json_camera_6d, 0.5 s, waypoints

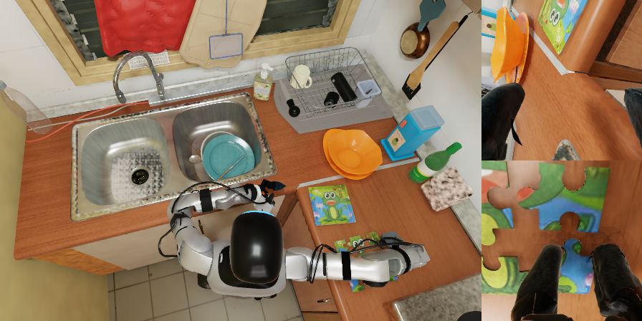R 496 351 951, -2 46 89, 97 -21 13, 22. L 133 121 1006, 87 8 48, -35 78 51, 70. Camera 1010, 2 -47 -88
{"right": {"position": [0.496, 0.351, 0.951], "rotation": [-0.245, -0.863, 0.442, 0.969, -0.208, 0.132], "gripper": 0.022}, "left": {"position": [0.133, 0.121, 1.006], "rotation": [0.338, 0.617, -0.711, -0.352, 0.784, 0.512], "gripper": 0.070}}

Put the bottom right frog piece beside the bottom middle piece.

{"right": {"position": [0.469, 0.315, 0.948], "rotation": [-0.246, -0.869, 0.429, 0.969, -0.207, 0.137], "gripper": 0.022}, "left": {"position": [0.133, 0.121, 1.006], "rotation": [0.338, 0.616, -0.711, -0.352, 0.784, 0.512], "gripper": 0.070}}
